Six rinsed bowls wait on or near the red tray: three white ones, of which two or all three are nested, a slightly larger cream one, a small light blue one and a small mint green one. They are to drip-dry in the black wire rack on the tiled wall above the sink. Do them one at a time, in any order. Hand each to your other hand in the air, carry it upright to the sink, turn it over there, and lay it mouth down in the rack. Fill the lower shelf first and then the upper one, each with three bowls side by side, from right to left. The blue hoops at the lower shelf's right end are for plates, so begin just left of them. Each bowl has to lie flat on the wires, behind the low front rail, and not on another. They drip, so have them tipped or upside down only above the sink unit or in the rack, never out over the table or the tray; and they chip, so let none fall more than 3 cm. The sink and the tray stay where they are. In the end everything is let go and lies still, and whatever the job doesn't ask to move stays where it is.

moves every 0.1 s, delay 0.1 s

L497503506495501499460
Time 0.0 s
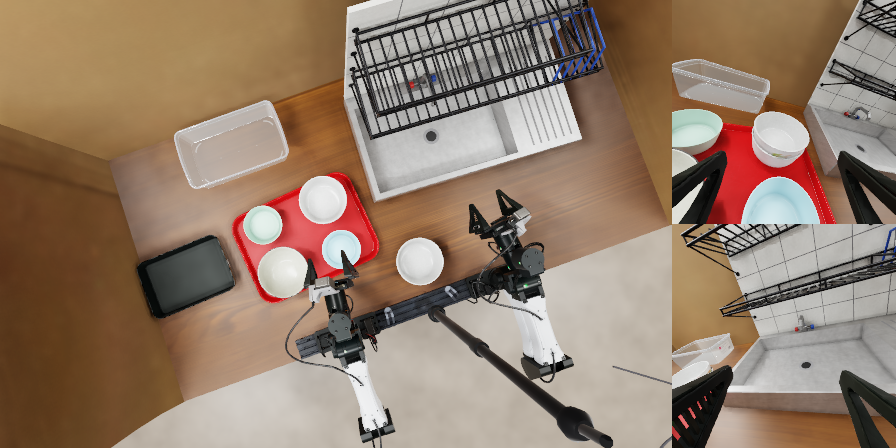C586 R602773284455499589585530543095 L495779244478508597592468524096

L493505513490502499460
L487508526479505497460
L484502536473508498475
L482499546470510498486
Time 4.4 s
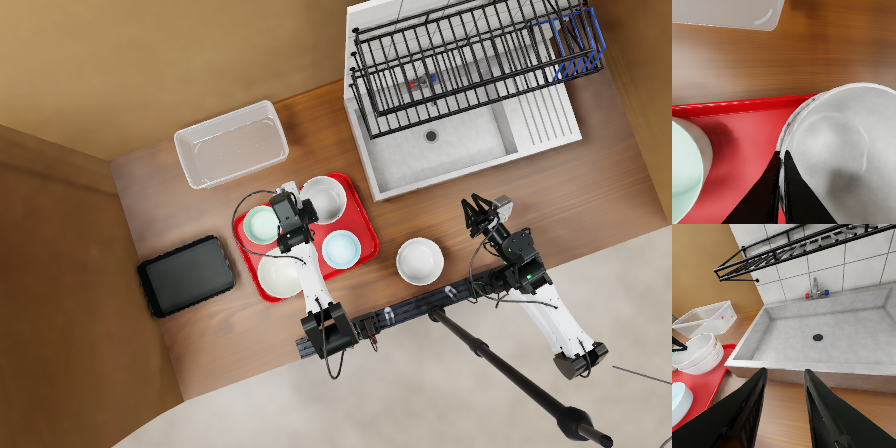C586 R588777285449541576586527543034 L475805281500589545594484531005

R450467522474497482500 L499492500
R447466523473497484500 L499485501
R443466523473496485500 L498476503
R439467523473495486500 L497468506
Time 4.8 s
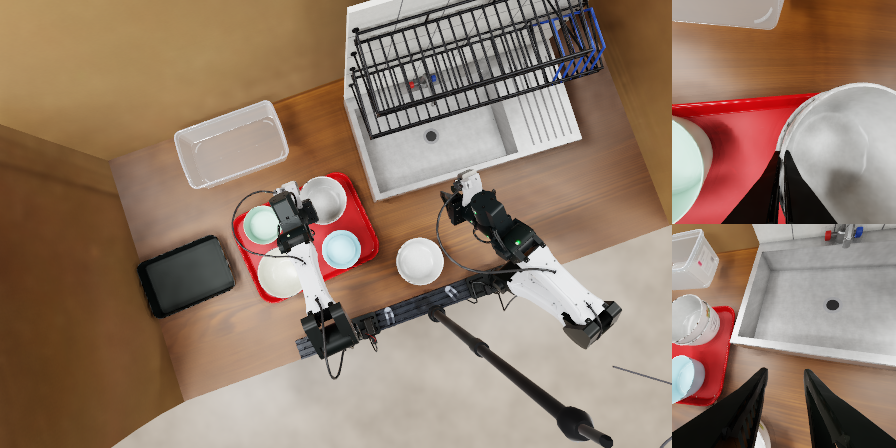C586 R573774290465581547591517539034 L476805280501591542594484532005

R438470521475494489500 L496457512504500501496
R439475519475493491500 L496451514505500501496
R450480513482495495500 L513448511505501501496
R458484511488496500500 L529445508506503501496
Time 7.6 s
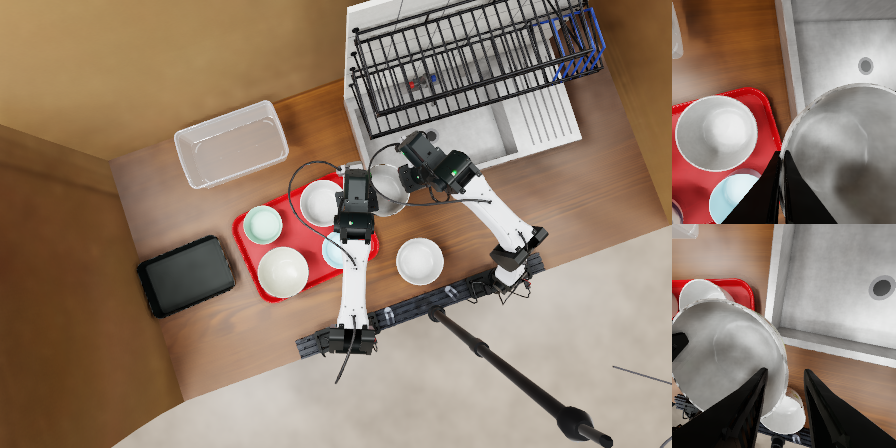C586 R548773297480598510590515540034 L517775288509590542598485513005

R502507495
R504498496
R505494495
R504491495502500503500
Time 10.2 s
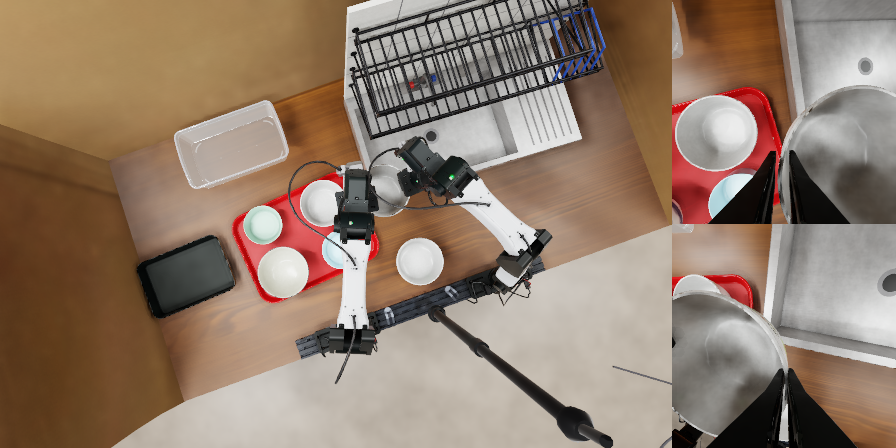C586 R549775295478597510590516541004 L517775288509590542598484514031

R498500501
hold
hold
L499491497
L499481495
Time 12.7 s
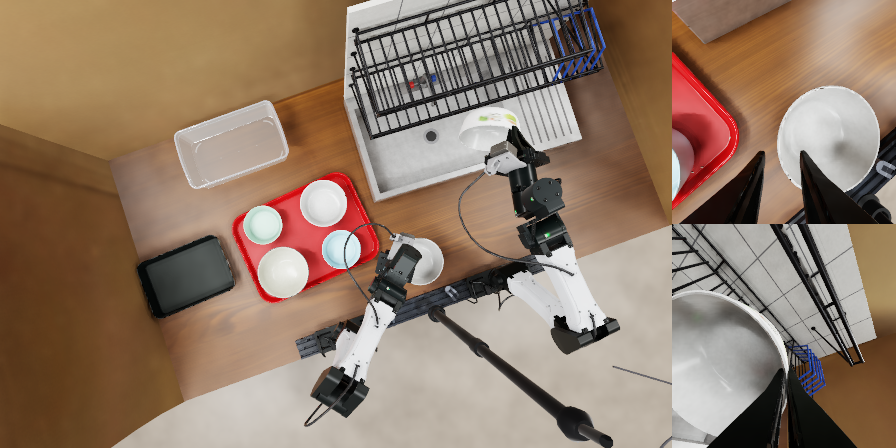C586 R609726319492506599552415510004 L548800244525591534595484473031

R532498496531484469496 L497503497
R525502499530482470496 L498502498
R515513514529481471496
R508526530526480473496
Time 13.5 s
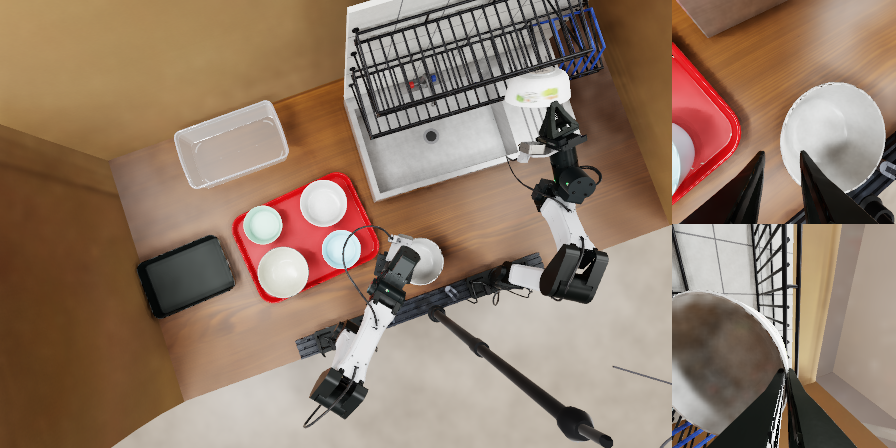C586 R625729338458455579517411458004 L547801243524591535595484475031

R486507538504501497496
R486505536504502498496
R491504534503504500496
R494505535502505501496
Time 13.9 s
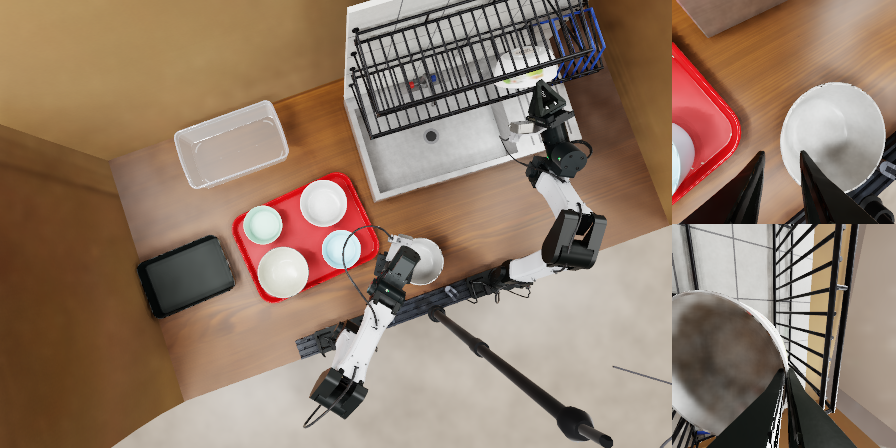C586 R619733350453454575516411456004 L547801243524591535595484475031

R497504530501506502496
R498502526502506502496
R501499517502506502496
R503499511501505502496
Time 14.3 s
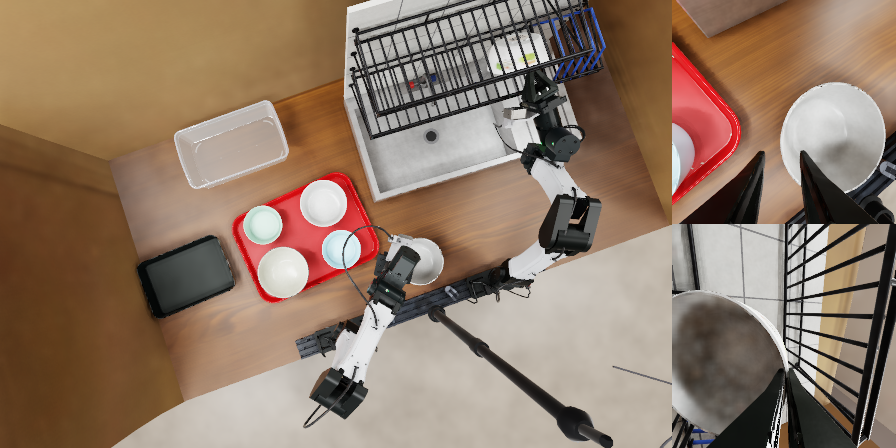C586 R617734358453454575515412455004 L547801243524591535595484475031

R504499506500505502496
R504499505500505502496
R504499505500505501496
R504499505500505502496
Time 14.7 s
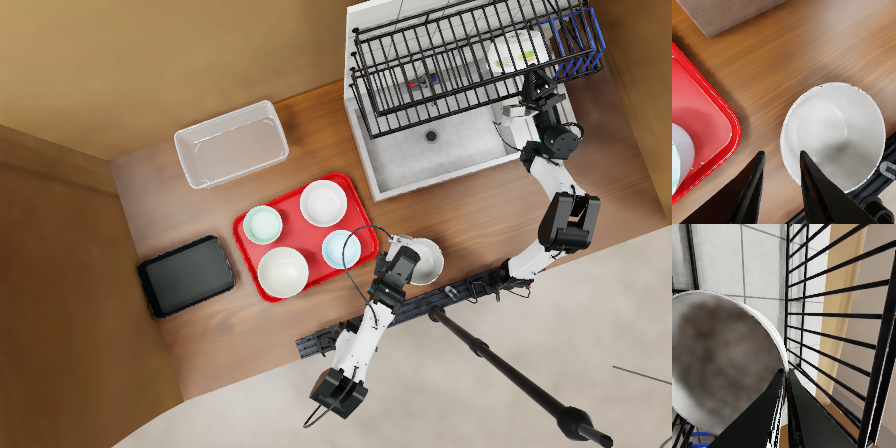C586 R617734359453454575515412455004 L547801243524591535595484475031

R504499504501505501496
R503500502501504501496
R502500501
hold
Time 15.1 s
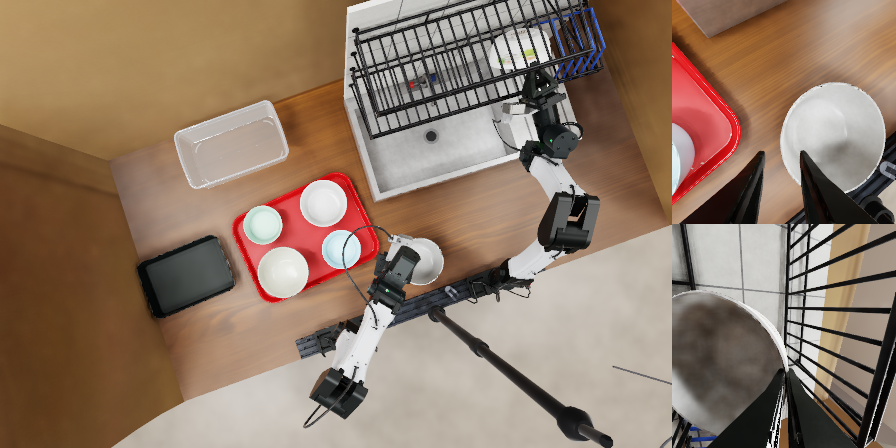C586 R618734360457453577514412454004 L547801243524591535595484475031

hold
hold
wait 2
R500505499500499500507
R501509499
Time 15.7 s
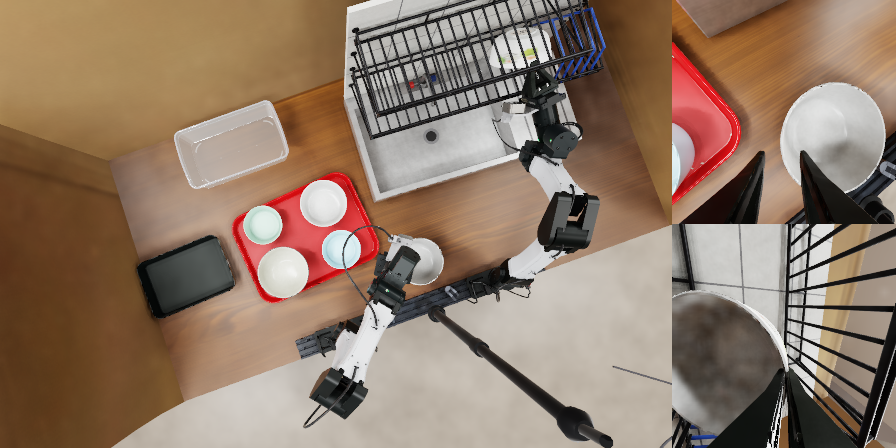C586 R618734360458452577514413454004 L547801243524591535595484475031

R502513494497499499500
R503516490494499499500
R504518486491499498500
R505520483489499498500
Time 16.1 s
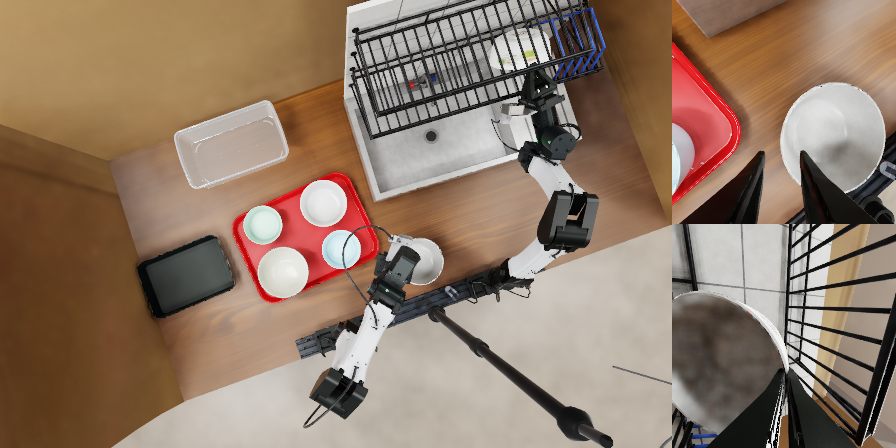C586 R618735359458452577514413453005 L547801243524591535595484475031

R505522483488498497500
R506526483488498497500
R506531484487498496500
R505535485486497497500
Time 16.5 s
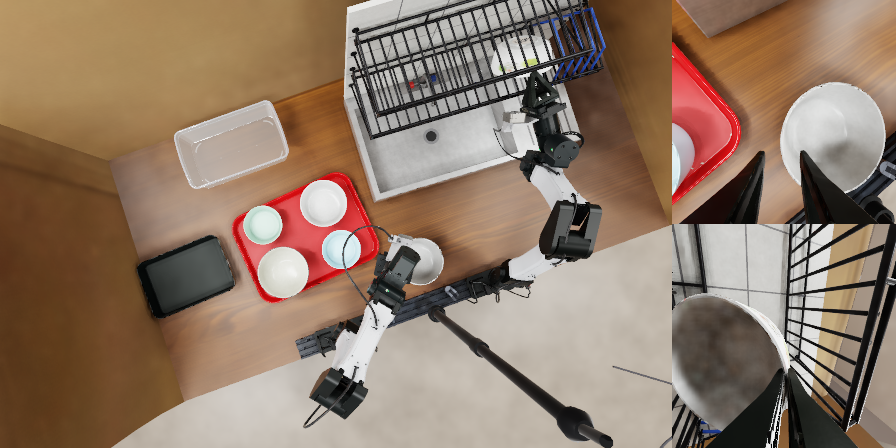C586 R619736353458457580511410457005 L547801243524591535595484475031

R504539487485497497507
R504543488485497498500
R504545490486497498500
R504546491487497499500
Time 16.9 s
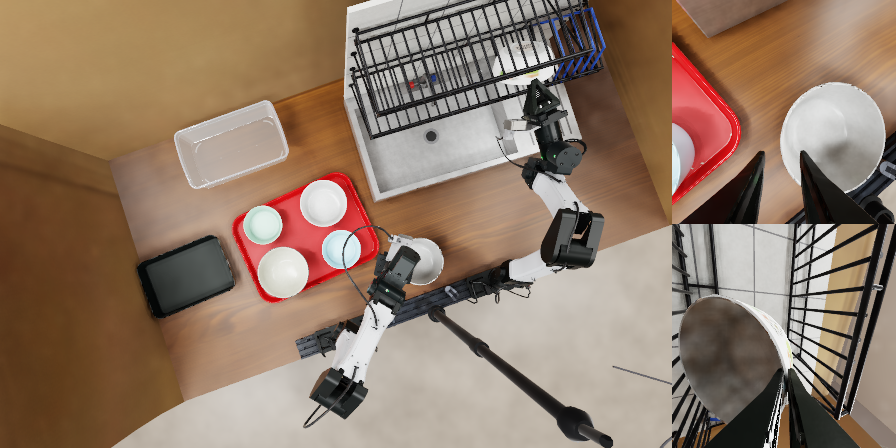C586 R620738350457460581509409460006 L547801243524591535595484475031

R504546493488497499507
R504547494487497500500
R503544497487497500500
R503542499487497500500
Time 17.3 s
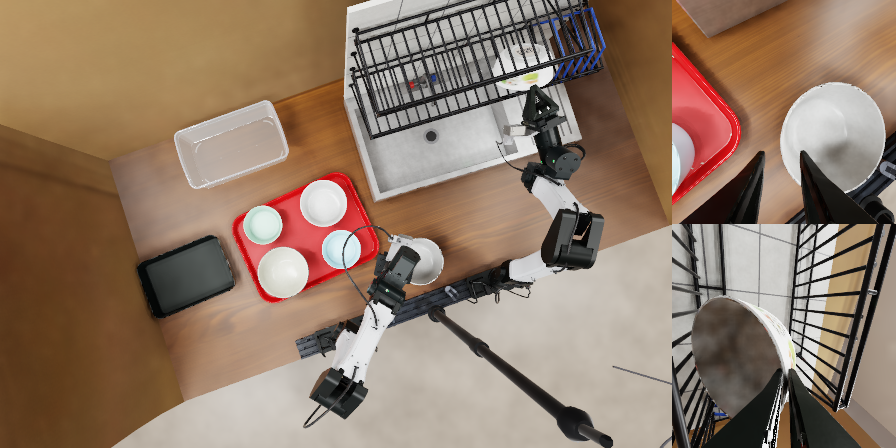C586 R620740347457460581508409459007 L547801243524591535595484475031

R503540500487497500500
R502540501487497501500
R502540501487497501500
R503540501486497501500
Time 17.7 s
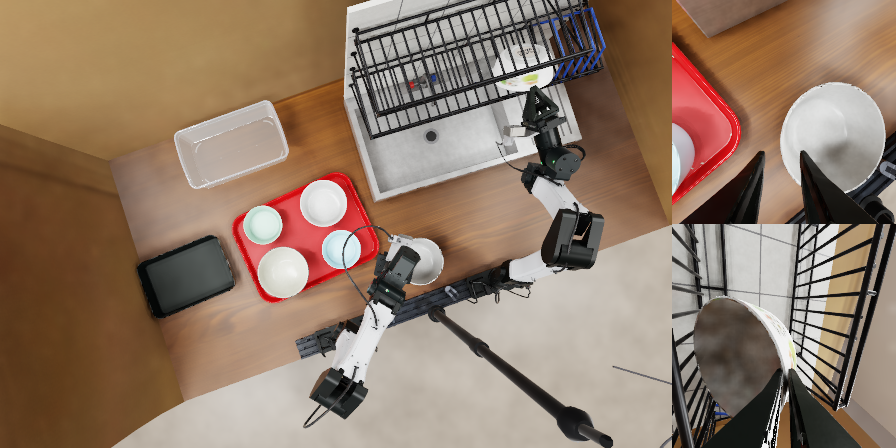C586 R620741347456460581508409459007 L547801243524591535595484475031

R502537502487497501507
R500530503489497501500
R500522503492498502507
R501510502496499502500
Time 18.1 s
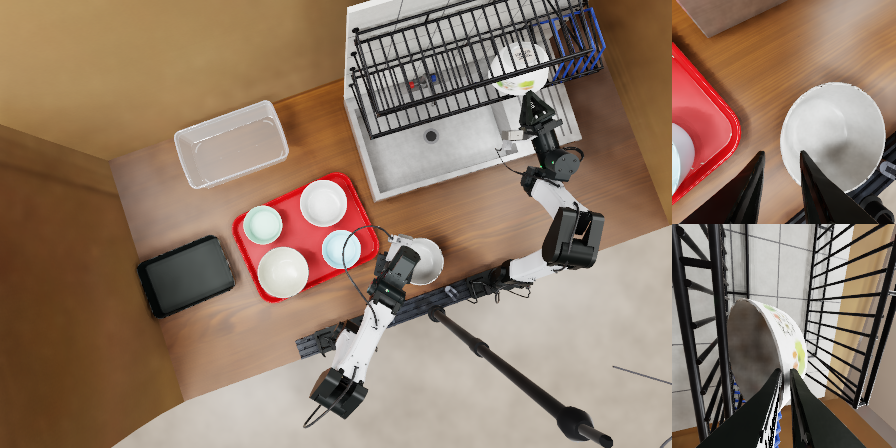C586 R620751347454469583508405470010 L547801243524591535595484475031

R502499500500500501507
R500485498504500500500
R498479497507500499500
R498478496507501499500
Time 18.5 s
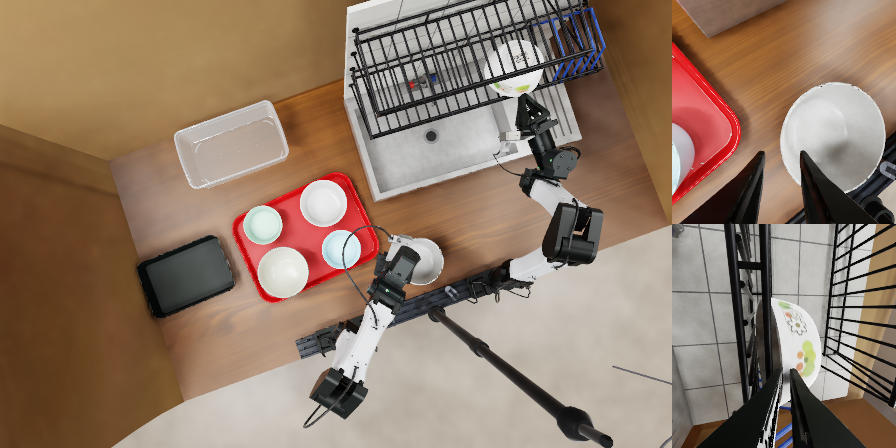C586 R621757348454475585511403477010 L547801243524591535595484475031

R498478496507501499500
R499479497507501499500
R501480497507501499500
R500482498506501499500
R501486499504501499507
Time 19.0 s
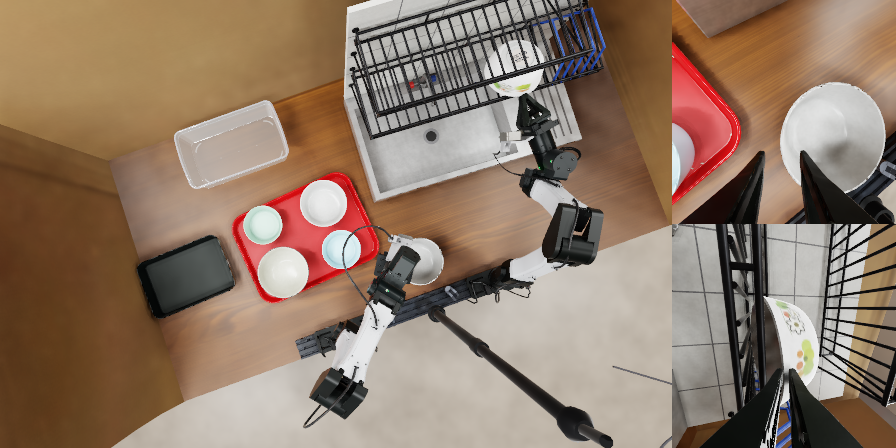C586 R621754348454472584510404474008 L547801243524591535595484475031

R501489500503501499500
R501492501
R501496502
R501499501
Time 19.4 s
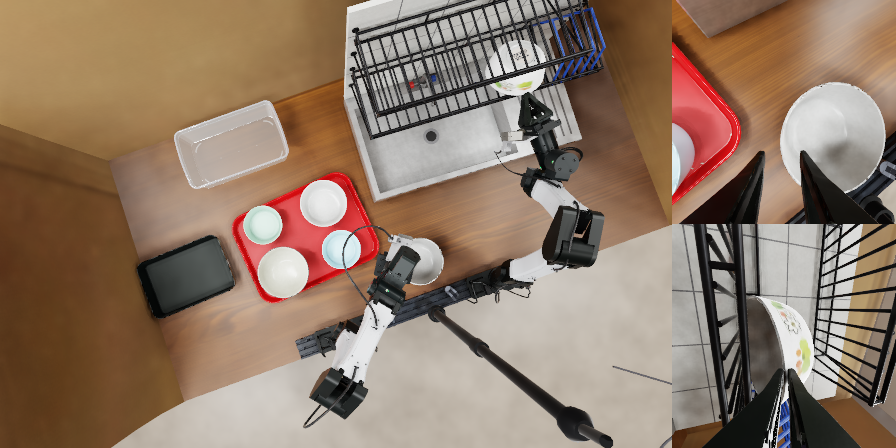C586 R621751347454470584510405472007 L547801243524591535595484475031

hold
hold
hold
R501506500496500499521
R501512499492500498521
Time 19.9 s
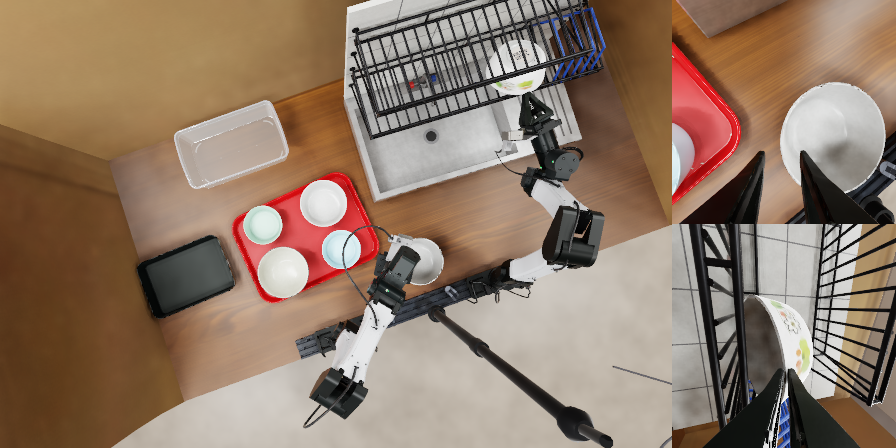C586 R621751348455471584510404472011 L547801243524591535595484475031

R503515491487500496511
R503517484484499494500
R505511475483499493500
R504507470482497492500
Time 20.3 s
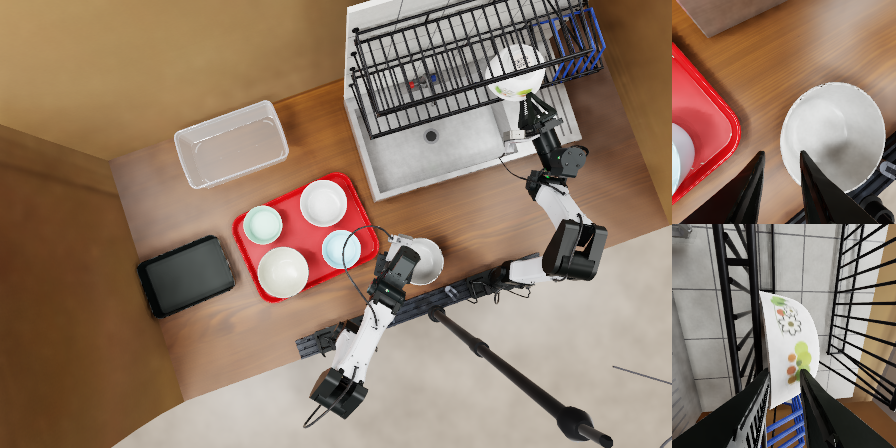C586 R624754346456490589506401492027 L547801243524591535595484475031

R502498478482496492500
R499490489483495492500
R498483500489495492500
R499480502494495493500
